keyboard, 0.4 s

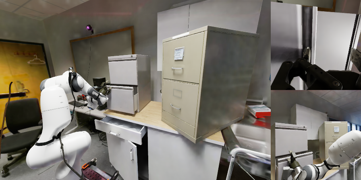R -303 213 1214, 38 -50 77, -23 -86 -45, 81. Camera 588, -1 24 97, 100 5 0

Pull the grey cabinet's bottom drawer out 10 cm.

> r1
